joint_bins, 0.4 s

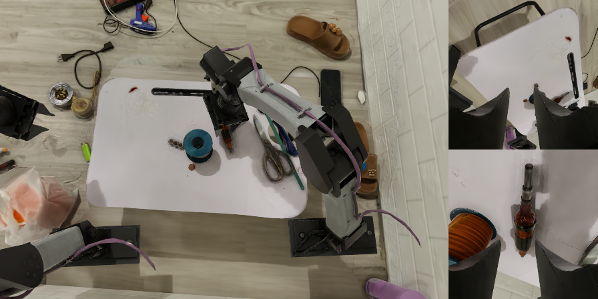R joints 37 125 95 -55 -12 20, 291 -30 36, -6 22 -97, 29 -93 -22, 44. L joints 17 82 85 -76 2 -48, 269 358 226, 28 5 -96, 87 -44 24, 30. Camera 54 -8 874, 21 -2 -98, -4 -100 2

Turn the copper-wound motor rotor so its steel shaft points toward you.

128 130 123 135 128 128 125 128 128 128 128 128 128 91
